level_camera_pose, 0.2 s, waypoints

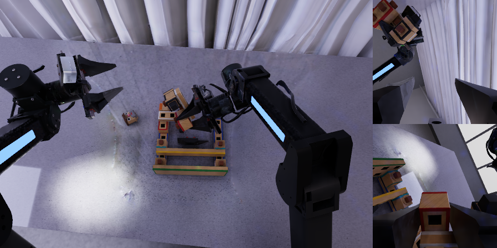R -21 541 257, -90 37 -23, -44 -79 42, 31. L -186 425 325, 94 2 34, -33 -16 93, 63. Camera 709, -2 91 42, 100 2 0
R495635314410537477456421542031 L454606331594502534467484593063

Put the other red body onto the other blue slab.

R496637314414545478450416523017 L447607331592507539462486592064
